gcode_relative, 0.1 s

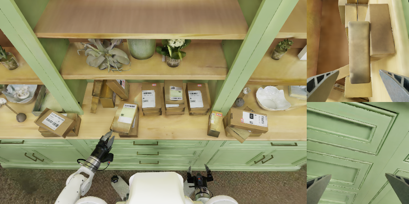R 301 -267 -145, 90 -8 -42, 3 -97 25, 87. L 435 246 67, 90 -44 -7, -6 4 -100, 64. Camera -3 3 1085, 54 0 -84, -1 -100 -1

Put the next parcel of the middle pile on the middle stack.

T2 G91 G1 X5.5 Y-1.0 Z-1.0 A0.1 B-0.2 C0.5 S64.3
